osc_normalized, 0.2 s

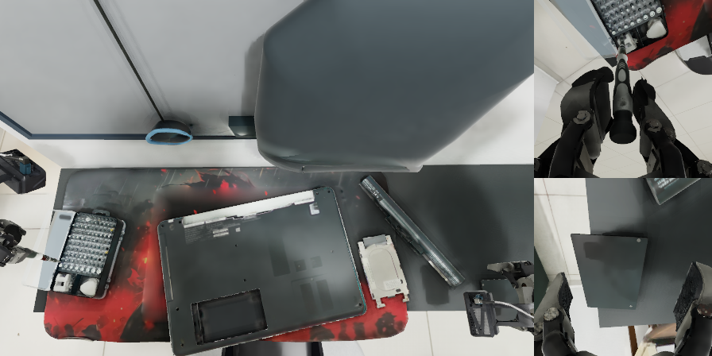R 206 -426 48, 11 1 -99, 99 9 11, 97. L 264 398 198, -7 -4 -100, -55 -83 8, 16. Camera 187 9 760, 33 1 -94, 0 -100 -1

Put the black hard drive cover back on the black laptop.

[-0.020, -0.084, -0.009, 0.012, -0.029, -0.024, -0.50, 0.000, 0.000, 0.000, 0.000, 0.000, 0.000, 1.00]
